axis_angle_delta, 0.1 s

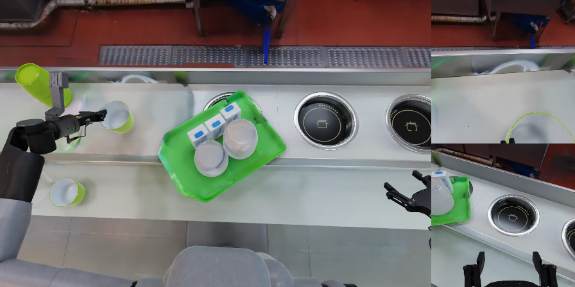R 260 -430 370, 77 28 -57, 36 -93 3, 70. L 535 434 208, 60 -23 -76, -16 -97 17, 5. Camera 153 0 1007, 31 4 -95, 1 -100 -4

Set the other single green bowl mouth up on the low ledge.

left position: -5.8 1.2 0.4; rotation: -0.50 -0.19 0.84 1.3; gripper: 0.0
